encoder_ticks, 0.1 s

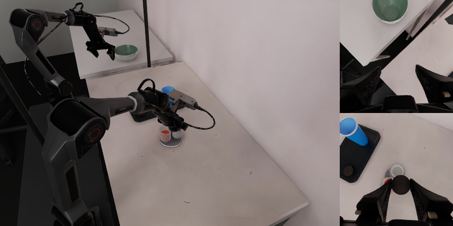R joints 29 103 -70 -5 35 5, 380 -86 105, 41 22 -88, 48 -88 0, 44. L joints 37 80 -52 3 49 -13, 230 480 144, 21 24 -95, 76 -65 0, 94. Camera 142 -600 702, 29 67 -69, 92 -39 0
2383,3219,1249,1990,2445,2100,44,2469,2958,1453,2078,2609,1895,94

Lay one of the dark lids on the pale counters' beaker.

2395,3232,1251,1989,2435,2108,31,2469,2958,1453,2078,2609,1895,94
